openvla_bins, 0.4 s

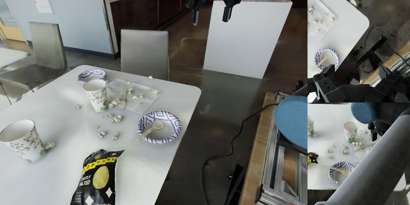R 163 -234 493, 5 78 62, 98 -16 13, 85. Camera 457, -4 -79 -62

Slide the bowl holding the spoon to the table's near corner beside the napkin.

80 167 143 129 152 148 255
